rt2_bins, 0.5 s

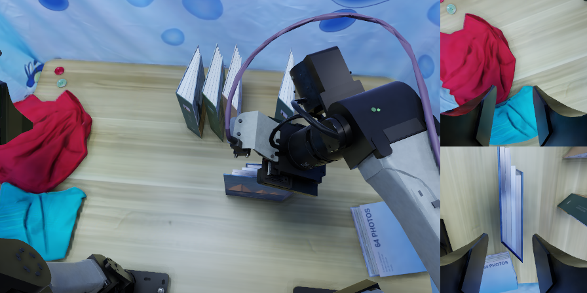R 225 -85 206, 3 43 -90, 100 -5 1, 55. L 271 400 252, 62 -23 -75, -34 -94 1, 46. Camera 54 -5 730, 37 7 -93, 9 -100 -4

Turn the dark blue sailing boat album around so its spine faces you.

0 131 130 122 128 127 130 94 128 128 128 128 128 128 120
